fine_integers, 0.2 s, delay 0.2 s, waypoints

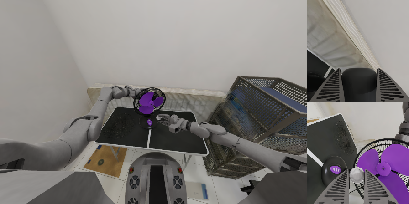R 387 -29 240, 57 74 -34, 36 14 92, 41. L 646 112 319, 70 -51 -50, 18 -55 82, 96. Base. Camera -108 24 811, 78 0 -62, 0 -100 0
38734,-2894,24005,9890,21652,16239,4095,64648,11202,31906,20922,6441,7571,9638,0,0,0

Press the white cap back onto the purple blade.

40842,-233,27895,7024,20093,16531,3066,64652,11219,31900,20922,6340,7673,8661,-13,27,-7
